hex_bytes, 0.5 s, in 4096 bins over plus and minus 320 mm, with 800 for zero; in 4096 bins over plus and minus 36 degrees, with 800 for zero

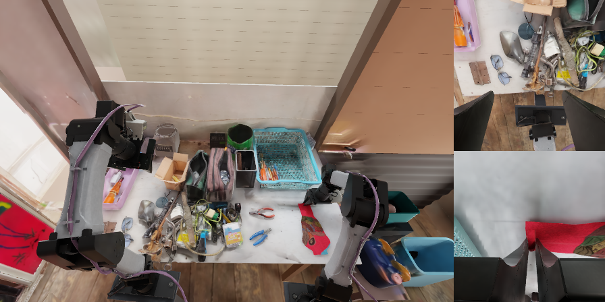R 419 866 461, -1 100 6, 3 6 -100, 8. L -290 518 401, 2 89 46, 100 2 -8, 87. Camera 885, 2 73 68, 100 -3 0

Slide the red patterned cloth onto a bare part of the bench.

6797F87FE800800800FFF800800800800800800000
